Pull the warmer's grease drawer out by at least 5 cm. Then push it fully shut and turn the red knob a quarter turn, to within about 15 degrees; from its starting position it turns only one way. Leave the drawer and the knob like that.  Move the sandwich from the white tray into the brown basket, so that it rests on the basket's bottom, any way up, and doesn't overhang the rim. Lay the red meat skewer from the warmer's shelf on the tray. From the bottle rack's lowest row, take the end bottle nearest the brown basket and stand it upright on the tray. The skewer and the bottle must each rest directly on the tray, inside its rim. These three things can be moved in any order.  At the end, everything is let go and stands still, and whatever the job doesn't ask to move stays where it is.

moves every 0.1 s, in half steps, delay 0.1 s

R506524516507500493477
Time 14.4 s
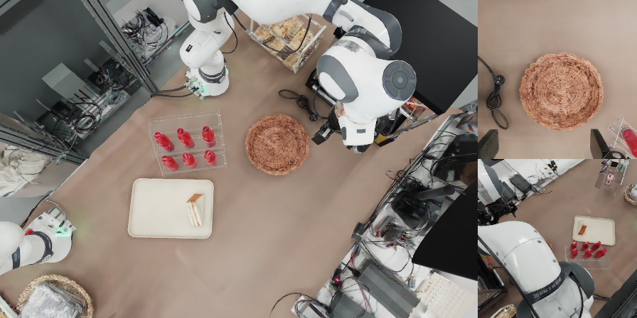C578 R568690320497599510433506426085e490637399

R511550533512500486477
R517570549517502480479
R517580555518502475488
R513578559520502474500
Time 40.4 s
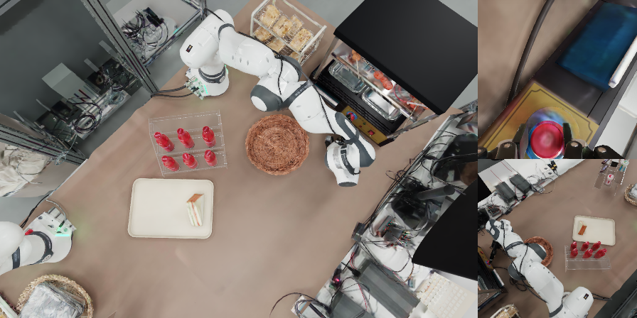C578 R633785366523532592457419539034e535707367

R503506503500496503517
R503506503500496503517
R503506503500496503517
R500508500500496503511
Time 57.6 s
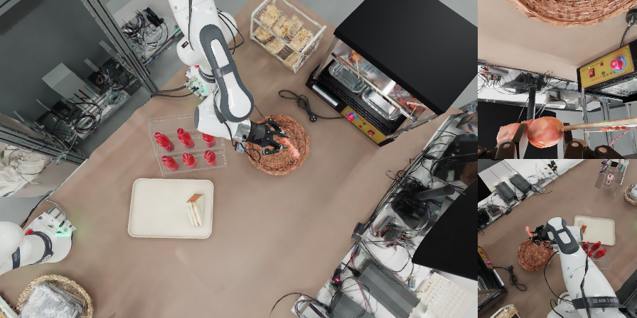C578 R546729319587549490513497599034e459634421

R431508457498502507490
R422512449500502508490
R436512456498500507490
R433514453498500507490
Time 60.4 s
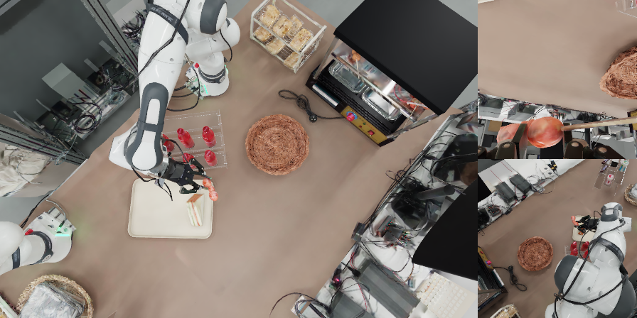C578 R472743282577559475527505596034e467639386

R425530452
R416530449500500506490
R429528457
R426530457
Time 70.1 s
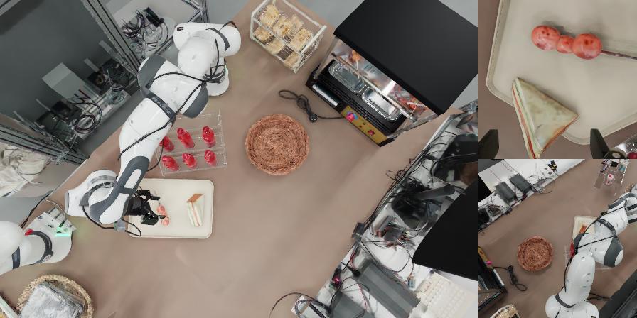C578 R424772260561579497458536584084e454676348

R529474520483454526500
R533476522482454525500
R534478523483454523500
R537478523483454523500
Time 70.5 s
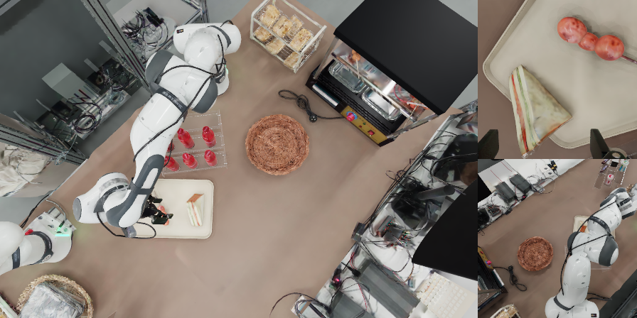C578 R430769260552586502436537567084e461671349

R537480523483454523500
R537484523483454523500
R540486523483454523500
R540488523480452523500
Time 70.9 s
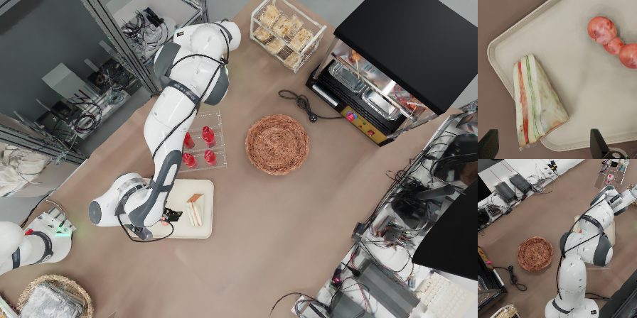C578 R438768260541591505419534547084e469666352

R543490523480452523500
R543492523482454522500
R538492525485460519500
R527492524488466516500
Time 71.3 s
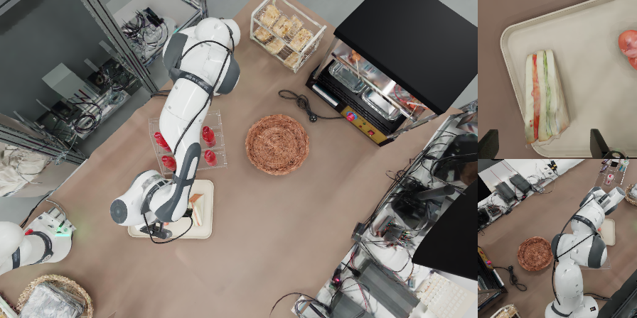C578 R446768260530595504407529523084e477660357

R514494522491474514500
R505498520492478512500
R500500518492482510500
R501500516494484508500
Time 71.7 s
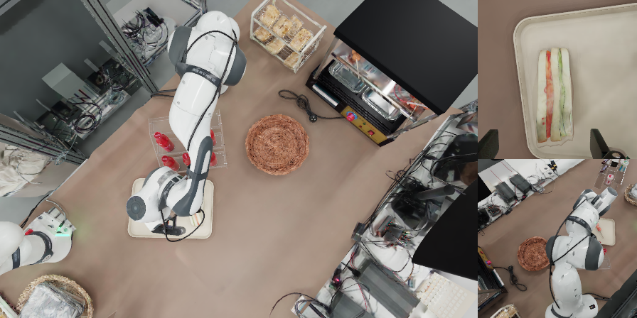C578 R451769261524597502403524509084e480657360

R501500513494486508500
R502498511495486510500
R501496510497488508500
R498492510497490506500
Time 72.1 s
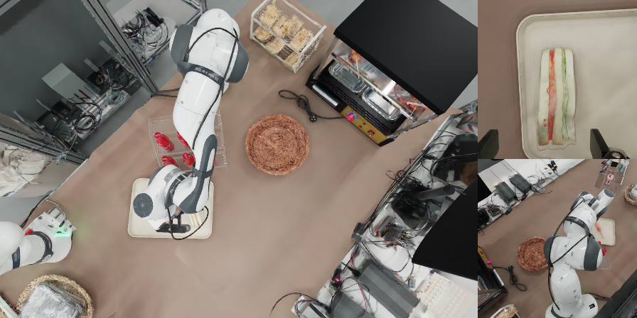C578 R453771262521598501402521503084e482656361

R492490510498494504500
R490488509
R490486509
R488486508
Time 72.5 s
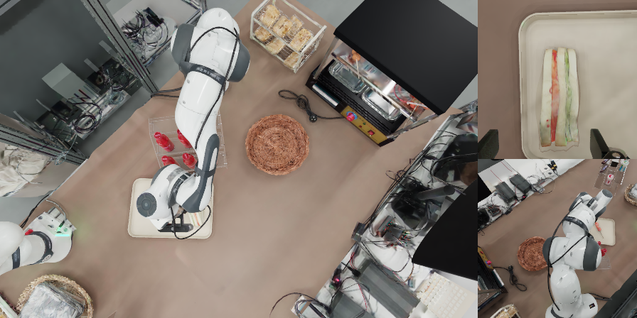C578 R453772262520598501402520501084e483656362

R493488507
R494492505
R497496503
hold
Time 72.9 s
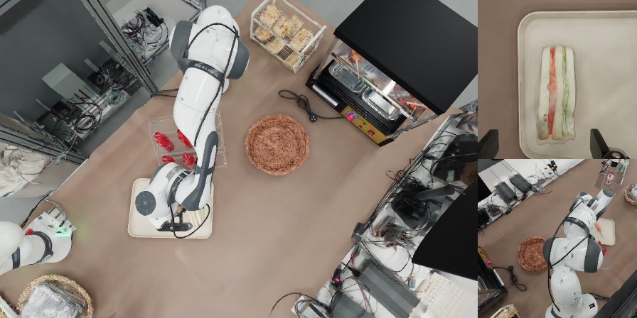C578 R452770263519598500402519500084e482655363

hold
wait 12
R492510494500496500500
R485516492500494500500
R489540491
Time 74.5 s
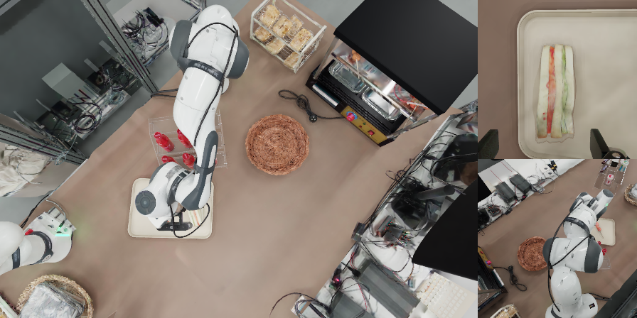C578 R452771263519598501402519499084e482655363

R495554491
R502560490
R506546489
R508538490
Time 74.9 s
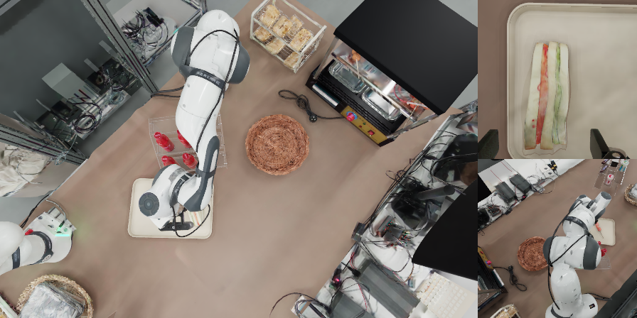C578 R451778264517599502402517496084e483658360

R509530489497500494500
R509526489497502494500
R508522488497502494500
R506522489496502493500
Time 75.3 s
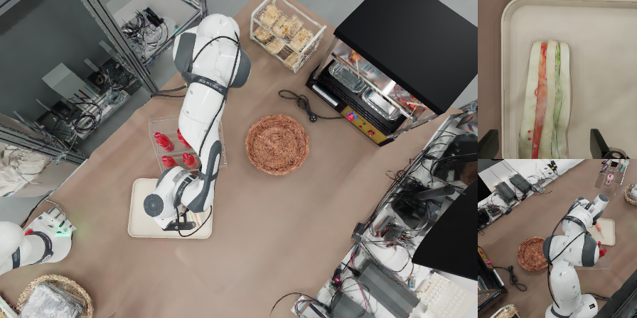C578 R452783264516599503401516496084e484660358

R506520489496502493500
R506520489496502493500
R506520489497502494500
R508514490497502494500
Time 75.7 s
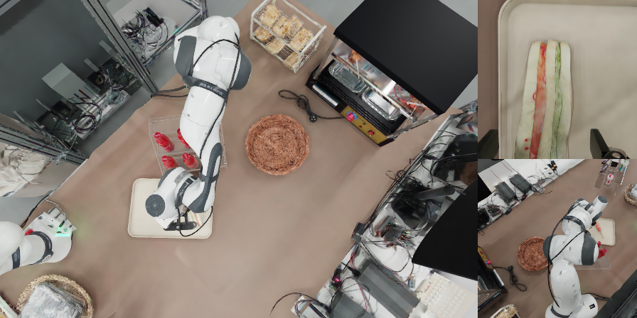C578 R452786264517599503401517496084e484661357

R506508489497502494500
R506504489497502494500
R503500489496504493500
R503500489496504493500
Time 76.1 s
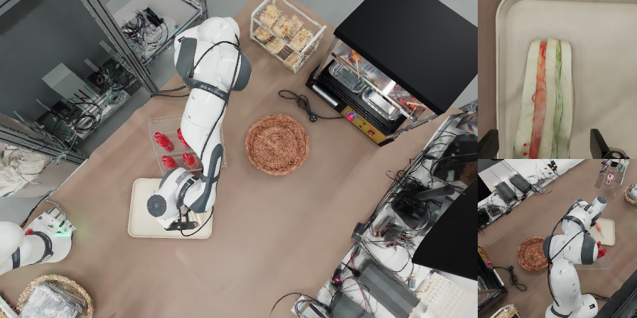C578 R452787264516599503401516495084e484662356

R503500489496504493500
R502500490
R502500493
R502500496
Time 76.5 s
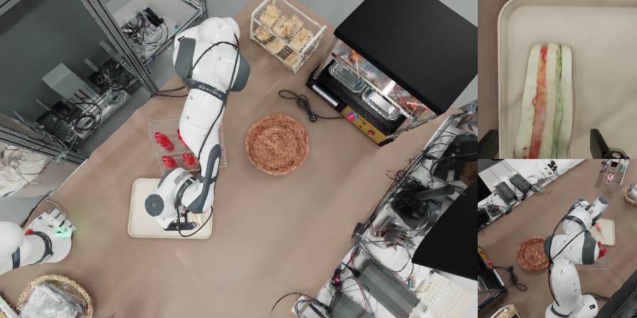C578 R452787263519598501402519497084e483662356

hold
hold
hold
hold
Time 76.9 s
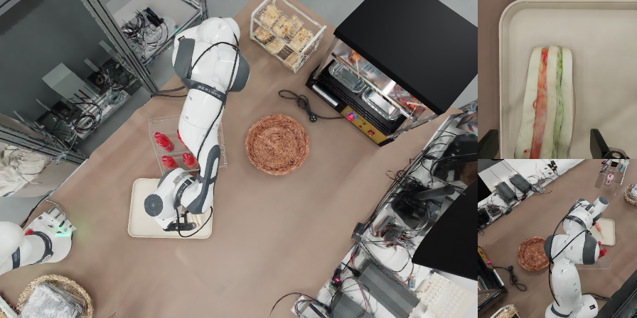C578 R453787262520598501402520497084e483662356

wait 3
R501498501501500501460
R501498501501500501460
R501500501501500501460
R500500503501500501460
